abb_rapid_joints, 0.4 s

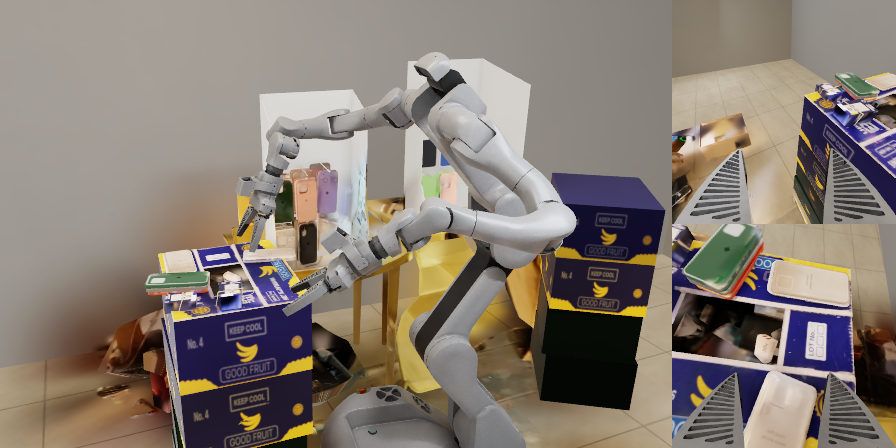R joints -4 -64 -50 -112 124 -62 -63, 544 -247 69, 39 2 -92, 27 -96 10, 110. L joints 96 42 -35 -143 -54 48 -1, 470 304 125, 79 -23 -57, -29 -96 0, 107. Base. Camera 644 1653 815, -19 -92 -34, -98 21 0
T_ROB_R: MoveAbsJ [-4.1,-63.9,-50.1,-112.5,124.3,-61.9,-63.1], vmax, fine, tool0;
T_ROB_R: g_MoveTo 109.5;
T_ROB_L: MoveAbsJ [95.9,41.9,-35.4,-143.0,-54.0,47.5,-0.6], vmax, fine, tool0;
T_ROB_L: g_MoveTo 106.5;
Set_base [0.0,0.0,0.0];

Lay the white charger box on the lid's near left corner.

T_ROB_R: MoveAbsJ [26.2,-64.8,-88.8,-112.9,130.1,-46.7,-63.3], vmax, fine, tool0;
T_ROB_R: g_MoveTo 109.8;
T_ROB_L: MoveAbsJ [97.1,41.8,-36.1,-142.7,-53.6,46.9,-1.5], vmax, fine, tool0;
T_ROB_L: g_MoveTo 107.9;
